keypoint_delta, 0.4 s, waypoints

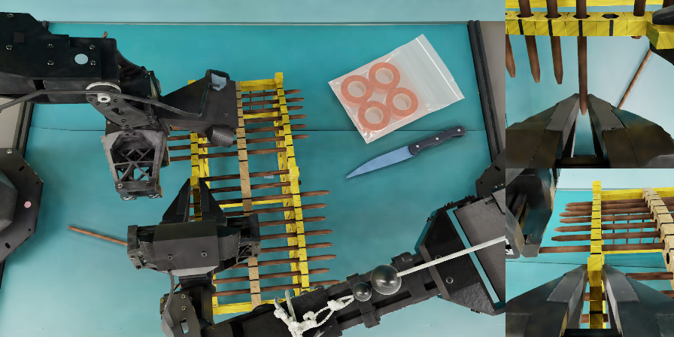R -78 504 132, -11 31 94, 99 5 10, 9. L -138 520 175, -1 100 -7, 9 -7 -99, 4. Camera 694, -1 96 29, 100 1 0

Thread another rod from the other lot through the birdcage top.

R499513500511502501493500499 L507499500500501505501500496
